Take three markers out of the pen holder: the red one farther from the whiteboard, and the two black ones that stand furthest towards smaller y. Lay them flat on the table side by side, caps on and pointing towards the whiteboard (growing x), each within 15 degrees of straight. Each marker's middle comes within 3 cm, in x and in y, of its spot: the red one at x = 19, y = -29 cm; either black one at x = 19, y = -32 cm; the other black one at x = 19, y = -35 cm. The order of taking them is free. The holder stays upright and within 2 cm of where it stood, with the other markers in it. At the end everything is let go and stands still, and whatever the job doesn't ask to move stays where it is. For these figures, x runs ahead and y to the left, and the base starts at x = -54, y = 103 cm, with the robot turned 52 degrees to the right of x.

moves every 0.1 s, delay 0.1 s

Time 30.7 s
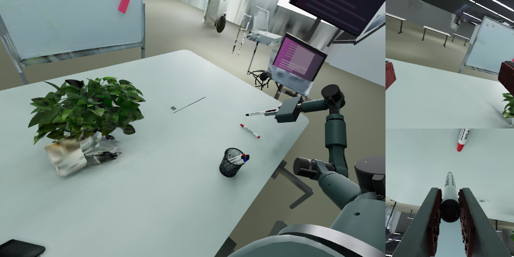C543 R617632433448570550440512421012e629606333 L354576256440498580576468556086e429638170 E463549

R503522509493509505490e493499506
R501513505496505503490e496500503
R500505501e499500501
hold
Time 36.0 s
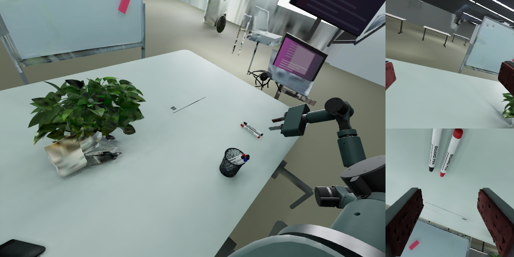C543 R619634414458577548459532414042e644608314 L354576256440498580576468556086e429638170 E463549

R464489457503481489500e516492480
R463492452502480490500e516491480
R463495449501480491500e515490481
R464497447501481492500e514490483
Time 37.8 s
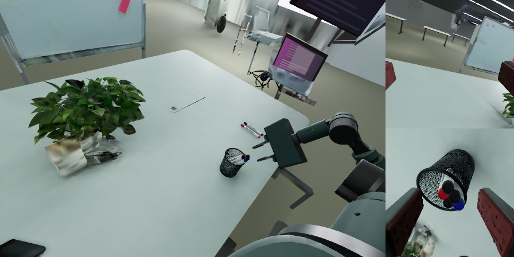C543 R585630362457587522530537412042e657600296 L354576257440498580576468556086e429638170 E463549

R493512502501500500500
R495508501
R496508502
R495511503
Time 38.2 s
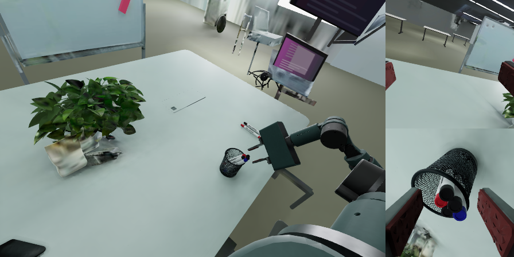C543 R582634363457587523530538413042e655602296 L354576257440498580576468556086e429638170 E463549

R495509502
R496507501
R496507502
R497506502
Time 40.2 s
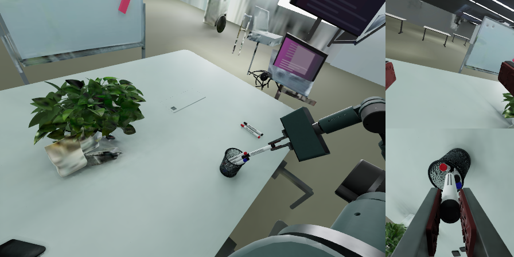C543 R591610358457587523530538413012e662591299 L354576257440498580576468556086e429638170 E463549

R501494500
hold
hold
hold
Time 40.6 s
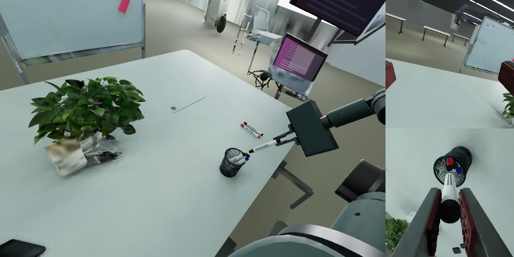C543 R592606358457587523531539413012e663587301 L354576257440498580576468556086e429638170 E463549

R500500503500501501490e500501501
R502500511500504502490e498503502
R504500523500507504490e496506505
R506500533499510507490e494508507
R509501542499513508490e492511509
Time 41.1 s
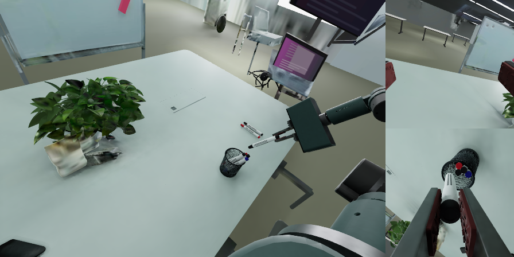C543 R593606365454585526522539411012e662588302 L354576256440498580576468556086e429638170 E463549

R513503549499516509490e490512511
R517505555499517511490e488514512
R521508558498518512490e486514515
R522511559497519512490e485513518
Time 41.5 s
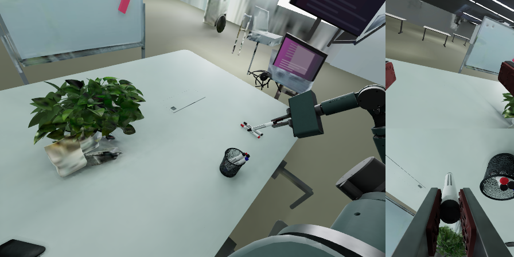C543 R600608387450579536494538408012e658594308 L354576256440498580576468556086e429638170 E463549

R524515559496520512490e483512520
R526518558496520512490e482511521
R526521554496519511490e482509521
R525525549495518510490e481507522
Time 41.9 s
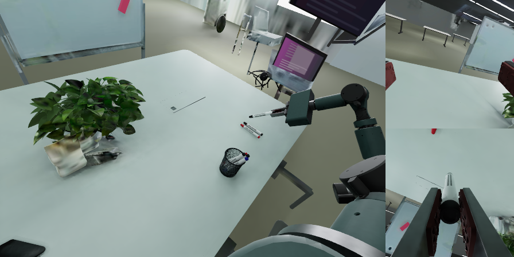C543 R610615412449572547460529413012e650599316 L354576256440498580576468556086e429638170 E463549

R522528544494517510490e481505522
R519529539494515509490e481503522
R516530534494514507490e482501521
R512528528494512507490e484500519
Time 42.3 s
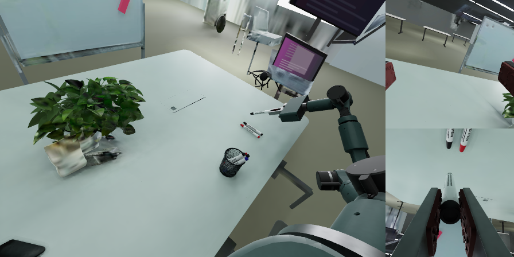C543 R620627431452570553437514424012e643601325 L354576256440498580576468556086e429638170 E463549

R509526522495510506490e486498517
R507523518495509504490e488498514
R505519513495507503490e490498512
R503514508497505503490e493499508
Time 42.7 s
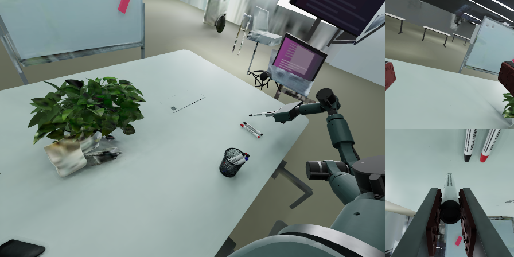C543 R624638440455571555425503434012e637600332 L354576256440498580576468556086e429638170 E463549

R501507505499502502490e496500504
R500502502e498499502
hold
hold
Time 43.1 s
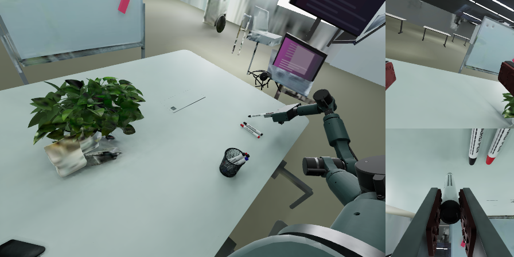C543 R624641442455570555423500436012e635600334 L354576256440498580576468556086e429638170 E463549

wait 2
R501506497
R503511495
R504513495
R504513495
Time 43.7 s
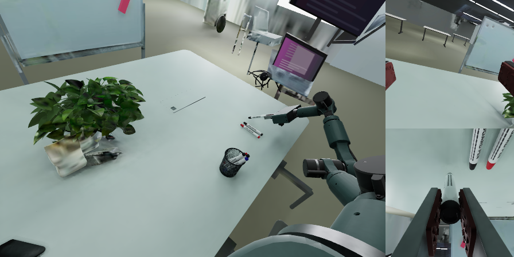C543 R625644441455571555423501436012e635601333 L354576256440498580576468556086e429638170 E463549

R504512495
R503512495
R503513495
R504513495499501500490
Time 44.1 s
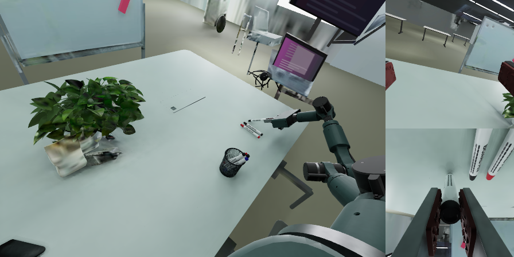C543 R627648439455570556423501436012e636603331 L354576256440498580576468556086e429638170 E463549

R503509496
R502509496
R503512495
R504513495
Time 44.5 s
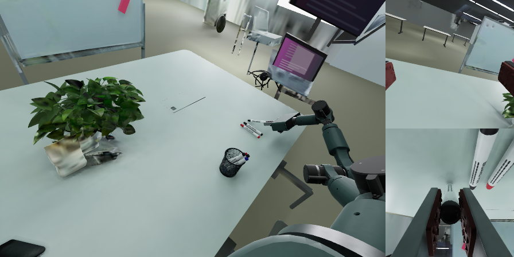C543 R628652438455570556422500437012e636604329 L354576256440498580576468556086e429638170 E463549

R504513495
R503510496
R502511497
R501513498
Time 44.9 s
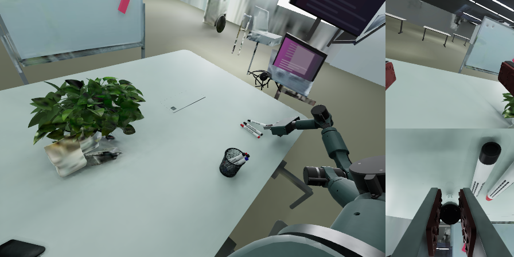C543 R630657436455570555422500437012e636605328 L354576256440498580576468556086e429638170 E463549

R501514498
R501511498
R500508499
R500505500500500500514
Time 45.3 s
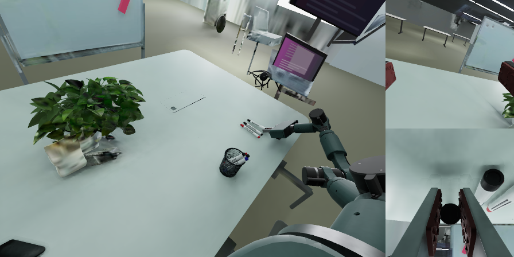C543 R630662435455570555422500437012e635606328 L354576256440498580576468556086e429638170 E463549

R500502500500500500511
hold
hold
hold
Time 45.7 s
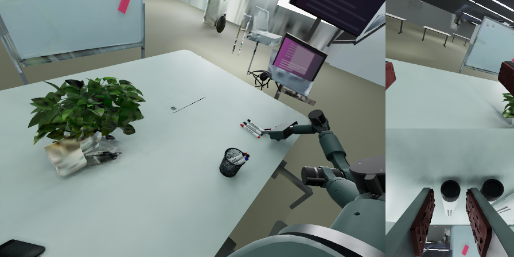C543 R630664435455571555422500437024e635606328 L354576256440498580576468556086e429638170 E463549

hold
R501493498
R503486497
R505471495500500500507
R506457493500500500507
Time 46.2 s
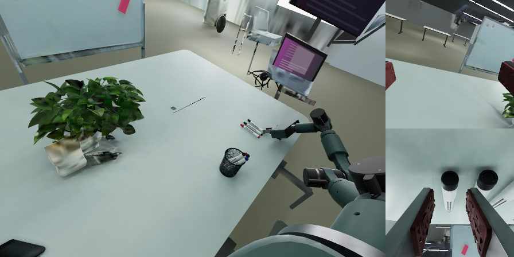C543 R631659434456571555422500437026e637605327 L354576256440498580576468556086e429638170 E463549

R509450491501500499512
R510448489500500499510
R509458490500499500508
R508470491501500500505
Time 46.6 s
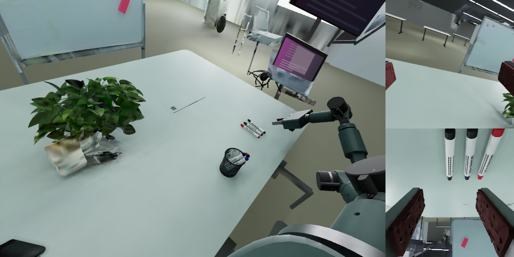C543 R634638430456571555422501437042e644601323 L354576256440498580576468556086e429638170 E463549

R505485495
R502497499
hold
hold
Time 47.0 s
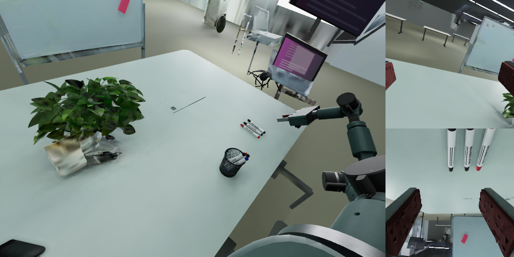C543 R636632428456571556422501437045e647600321 L354576256440498580576468556086e429638170 E463549

hold
hold
hold
hold
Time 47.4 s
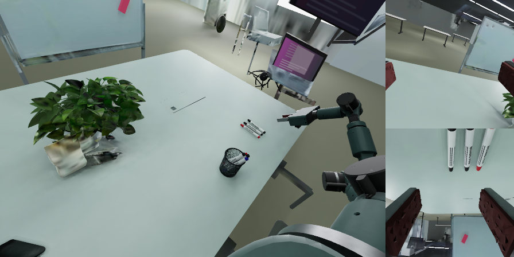C543 R636632428456571556422501437045e647600321 L354576256440498580576468556086e429638170 E463549

hold
hold
hold
hold
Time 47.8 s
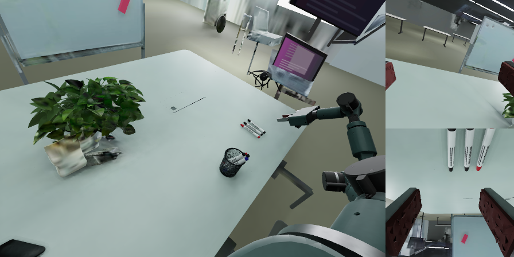C543 R636632428456571556422501437045e647600321 L354576256440498580576468556086e429638170 E463549

hold
hold
hold
hold
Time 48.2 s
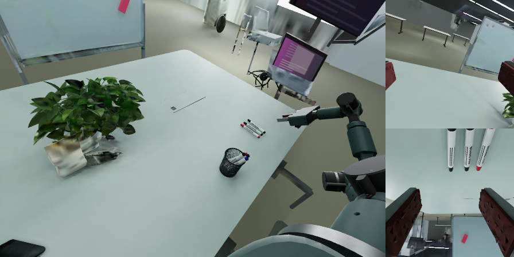C543 R636632428456571556422501437045e647600321 L354576256440498580576468556086e429638170 E463549

done
